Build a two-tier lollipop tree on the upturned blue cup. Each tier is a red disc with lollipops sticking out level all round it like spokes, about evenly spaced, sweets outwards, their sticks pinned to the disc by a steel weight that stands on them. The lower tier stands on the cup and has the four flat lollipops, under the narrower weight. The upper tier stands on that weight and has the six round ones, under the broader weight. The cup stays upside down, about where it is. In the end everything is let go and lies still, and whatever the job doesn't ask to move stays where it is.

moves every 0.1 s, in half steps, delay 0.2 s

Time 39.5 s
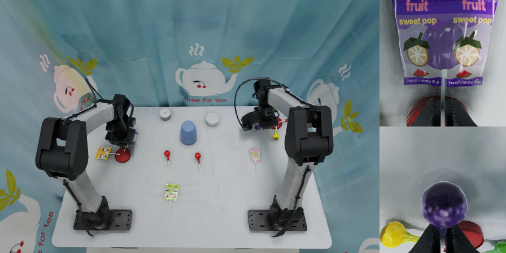C560 R574712371529596504479502598003 L423712349498600494598501481003

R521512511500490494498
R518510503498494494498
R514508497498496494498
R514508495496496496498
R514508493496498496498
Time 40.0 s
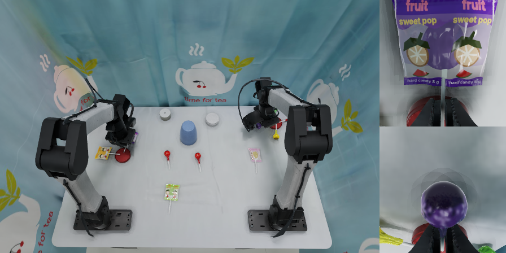C560 R575714375530595509469501595003 L423712349498600494598501481003

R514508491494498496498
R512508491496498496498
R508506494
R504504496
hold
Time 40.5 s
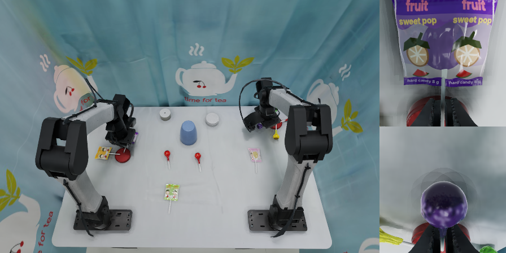C560 R577714375531595508468502595003 L423712349498600494598501481003

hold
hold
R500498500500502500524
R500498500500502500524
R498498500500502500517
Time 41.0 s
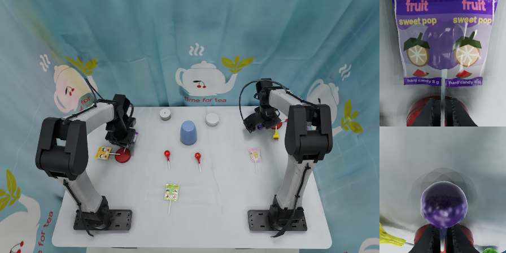C560 R577715374531595508468503595006 L423712349498600494598501481003

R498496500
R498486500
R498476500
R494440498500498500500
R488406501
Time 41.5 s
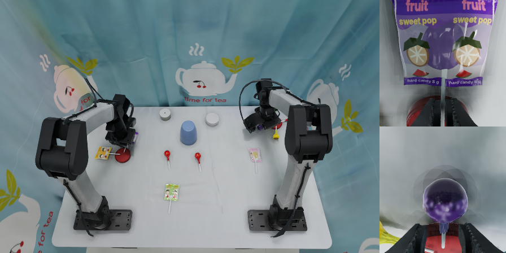C560 R577715374531595507468504595025 L423712349498600494598501481003

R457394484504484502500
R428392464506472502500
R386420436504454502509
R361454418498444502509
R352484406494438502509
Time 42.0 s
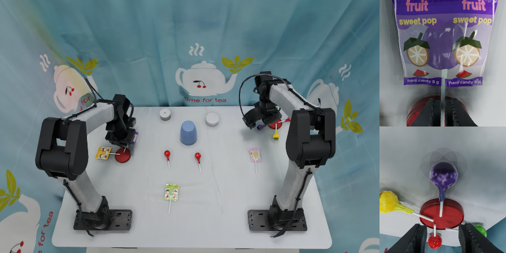C560 R568700371530594512458502591029 L423712349498600494598501481003

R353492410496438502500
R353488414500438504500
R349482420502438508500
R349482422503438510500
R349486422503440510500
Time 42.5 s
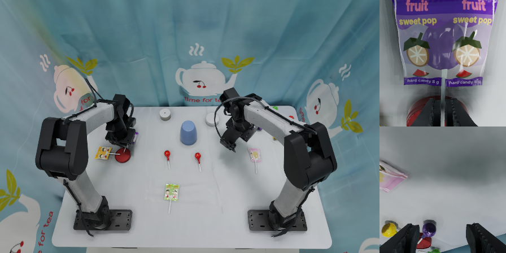C560 R538700353525595520424507564038 L423712349498600494598501481003

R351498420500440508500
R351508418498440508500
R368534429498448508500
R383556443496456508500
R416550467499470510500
